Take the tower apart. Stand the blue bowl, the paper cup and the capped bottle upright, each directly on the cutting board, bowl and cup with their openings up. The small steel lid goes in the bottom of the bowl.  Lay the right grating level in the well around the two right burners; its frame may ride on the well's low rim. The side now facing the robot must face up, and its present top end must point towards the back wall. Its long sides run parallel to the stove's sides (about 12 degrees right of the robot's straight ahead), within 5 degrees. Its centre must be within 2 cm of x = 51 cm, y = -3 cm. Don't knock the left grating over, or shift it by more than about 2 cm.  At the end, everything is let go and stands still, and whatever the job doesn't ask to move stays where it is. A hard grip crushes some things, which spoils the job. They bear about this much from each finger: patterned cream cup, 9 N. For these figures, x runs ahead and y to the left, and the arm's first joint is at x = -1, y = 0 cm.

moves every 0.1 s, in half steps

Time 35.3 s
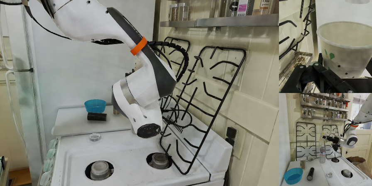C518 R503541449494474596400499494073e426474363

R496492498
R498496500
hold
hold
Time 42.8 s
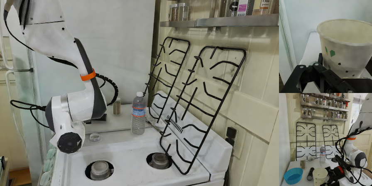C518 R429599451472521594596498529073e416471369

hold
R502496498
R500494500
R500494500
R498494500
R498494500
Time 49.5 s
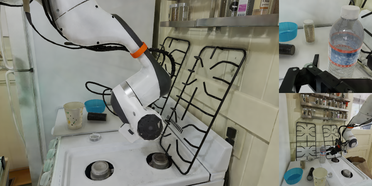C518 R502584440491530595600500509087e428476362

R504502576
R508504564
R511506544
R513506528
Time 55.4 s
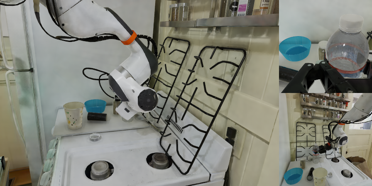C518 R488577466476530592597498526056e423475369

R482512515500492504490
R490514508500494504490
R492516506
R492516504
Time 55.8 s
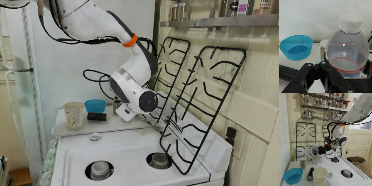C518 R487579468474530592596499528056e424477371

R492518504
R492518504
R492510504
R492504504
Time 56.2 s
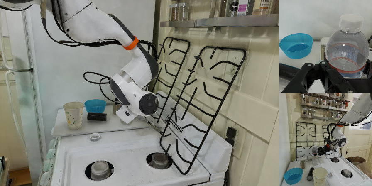C518 R487581468473530591596500529056e425478372

R492504504
R492506502
R492506502
R492506502
R494506502
R496506502
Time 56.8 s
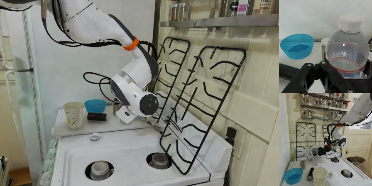C518 R486581468472529591596500529056e426478372

R498506500
R498506500
R500504500
R500504500
R500504500
R500504500
R500504500
R500504500
R500504500
R500504500
R500504500
R500504500
R500504502500500500531
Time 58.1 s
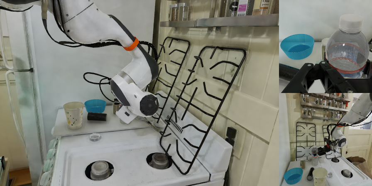C518 R486581469472529591596500530056e426478372

R502502504500500500531
R502502504500500500531
R502496504500500498524
R513484478502500498515
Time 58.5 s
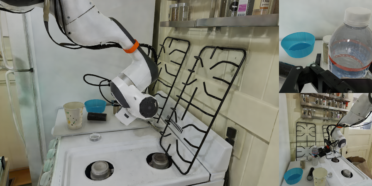C518 R485584469471530591595501530084e427479373

R525472449502502498507
R526468421498502496500
R521466399494500494500
R509464398494498494500
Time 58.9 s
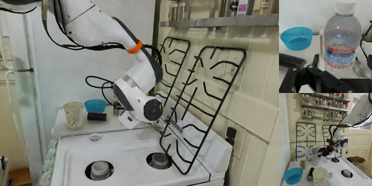C518 R490585460473532591596501528087e427478371

R477470403482498493500
R449478409470498489500
R444478434472498489500
R434482438464500487478
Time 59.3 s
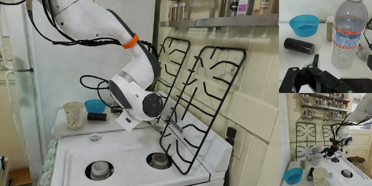C518 R488586450472541587595500530087e424474367

R428488432458502485478
R440488442466502489482
R436488436464502487491
R434492426460504485500
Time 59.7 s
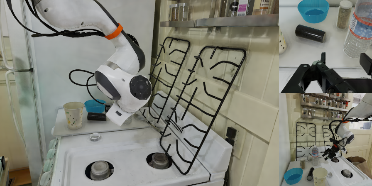C518 R480588444474557578595501531065e415468364

R448490435468504487500
R440488434466504487500
R438490430464504485500
R448488437470504487500
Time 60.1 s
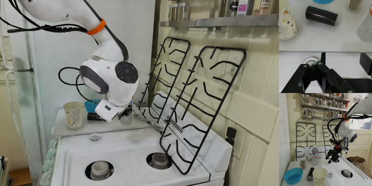C518 R472592435478574563595502531065e406464359

R446486444472502487500
R450486447474502487500
R457488449474502487500
R461486455478504487500
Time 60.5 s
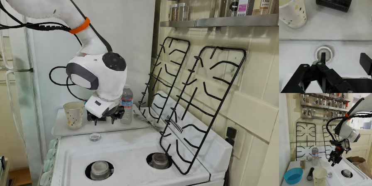C518 R466595429481584551595502531065e400461355

R471480467486504490500
R475478471490502490500
R479478473490502490500
R481480473490502490500
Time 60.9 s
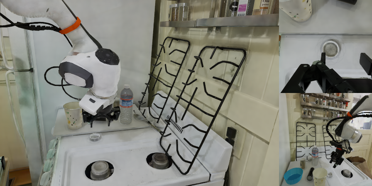C518 R463596426483587545595502531065e398460353

R479480475490502490500
R479480477492502490500
R481480477492502490500
R483478478494502492500
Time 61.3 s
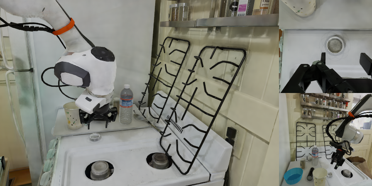C518 R461597423484590540595503531065e396460352

R487476482496502492500
R492474486500502492500
R494474490500502492500
R496474490502502494500
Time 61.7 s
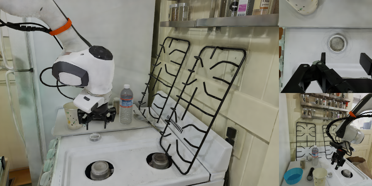C518 R460597423485591539595503531065e395460351

R496476492502502494500
R496476492502502494500
R496476492502502494500
R496480496
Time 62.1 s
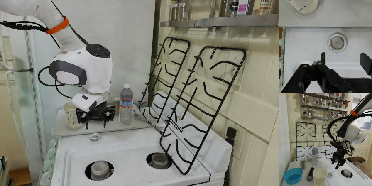C518 R460595422487591539595501530065e393459349

R498484498
R500492498
hold
R504506500
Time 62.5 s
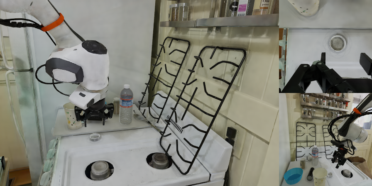C518 R459593421488591540595499530065e391459347

R504506500
R506506500
R506506500
R506506500
R504506502
R504506502
R504504502
R504502504
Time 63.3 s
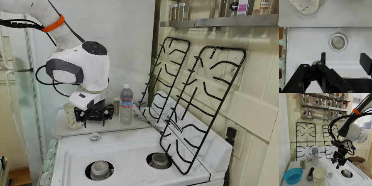C518 R459594421488591540596500529065e392459347

R506500504
R504498506
R504498504
hold
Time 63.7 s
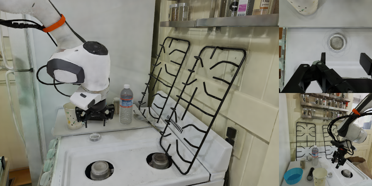C518 R460594421488591540596500530065e392459348

hold
hold
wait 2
R492524514
R487546528
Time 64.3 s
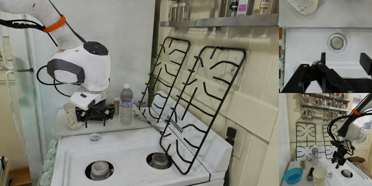C518 R459594422488591540595500530065e393459349

R485570542
R485588550
R489582546
R495576540
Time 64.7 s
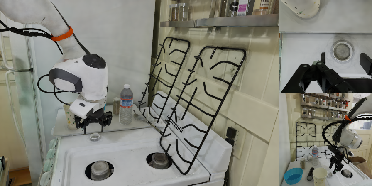C518 R456605427487591540595500530065e398461358

R499568536
R503546528
R505528520
R504514514
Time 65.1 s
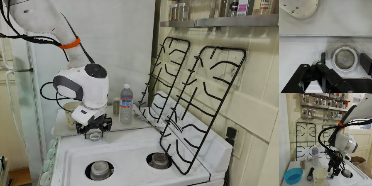C518 R456612430486591539595501531065e403465365

R504504510
R502498508502502498460
R502496506502502498460
R502494504502502498460
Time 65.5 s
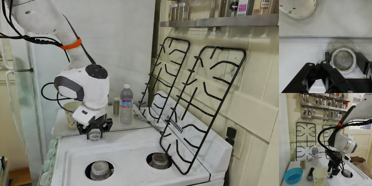C518 R456613431487591539595501531048e404465366

R500494502502502498460
R500480500500502498460
R498466498500502498460
R498446498500502498460
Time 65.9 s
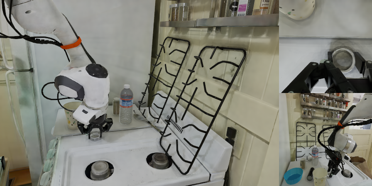C518 R457612432487591539595500531044e403465365

R498430494
R494438492
R486454490
R478472487
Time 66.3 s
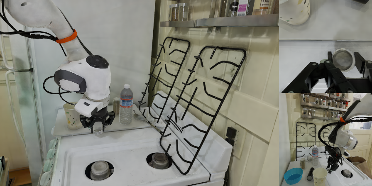C518 R459605433490591540595498530044e400463362

R476484485
R478488485
R478488487
R482486489
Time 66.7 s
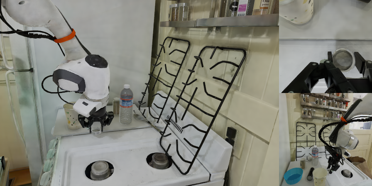C518 R458605431488591539595499530044e399462360

R488486492
R492490496
R498496498
hold
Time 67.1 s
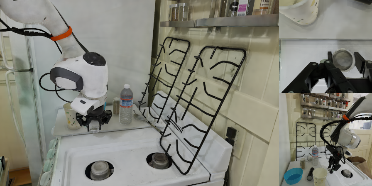C518 R456603431488591540595500530044e398461358

R502504502
R504504502
R504504502
R504504502
R504504502
R504504502
R504504502
R504504502
R504504502
R504504502
R504504502
R504502504
R504502504
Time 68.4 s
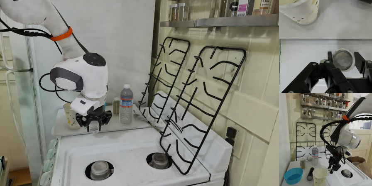C518 R456603430488591539595500530044e398461358

R504500504
hold
hold
hold
